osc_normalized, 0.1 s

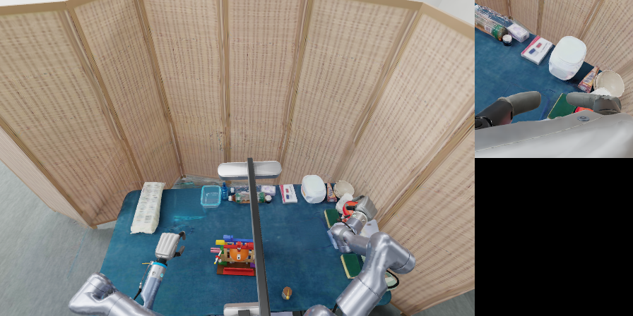R 486 -508 329, 74 29 -60, 47 -86 17, 28, tips -12 98 119, -23 129 134, -28 81 85, -45 83 78, -63 85 72. L 383 246 212, 38 -52 -77, 86 -10 49, 25, tips -5 93 119, 14 120 146, 16 84 79, 34 90 74, 51 88 66. Camera -97 30 1247, 69 -3 -72, -4 -100 0

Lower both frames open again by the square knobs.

[-0.003, -0.016, 0.029, 0.042, -0.023, -0.098, 0.50, 0.000, 0.000, 0.000, 0.000, 0.000, 0.000, 0.000, 0.000, 0.000, 0.000, 0.000, 0.000, 0.000, 0.000, 0.000, 0.005, -0.071, 0.015, -0.077, 0.063, -0.012, 0.42, 0.000, 0.000, 0.000, 0.000, 0.000, 0.000, 0.000, 0.000, 0.000, 0.000, 0.000, 0.000, 0.000, 0.000, 0.000]
